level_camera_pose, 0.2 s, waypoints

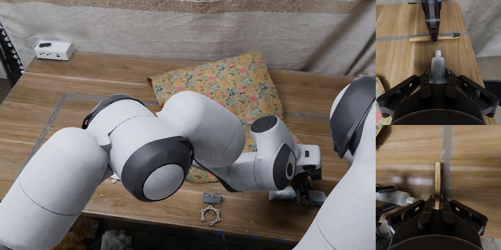R 490 930 527, -12 99 2, 98 12 -13, 13. L 354 926 542, 52 85 -11, -21 0 -98, 42. Camera 953, 0 75 66, 100 0 0
R623732382488599502598512487013 L588732386552585489479500402042

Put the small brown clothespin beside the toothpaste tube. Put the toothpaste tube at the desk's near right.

R622732382488599502598512487004 L588731386552585489479500402008
